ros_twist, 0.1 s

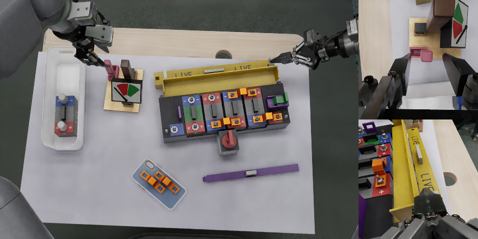R 586 -190 103, -6 85 -52, 100 7 -1, 0. L 555 251 159, -2 -30 -95, -100 5 0, 40. Camera 108 43 1230, 26 1 -97, 4 -100 0

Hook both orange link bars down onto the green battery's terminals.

right_twist: {linear: {x: 0.000, y: 0.000, z: 0.000}, angular: {x: 0.00, y: 0.00, z: 0.00}}
right_gripper: {position: 0.000}
left_twist: {linear: {x: 0.000, y: -0.006, z: -0.050}, angular: {x: 0.00, y: 0.00, z: 0.00}}
left_gripper: {position: 0.039}
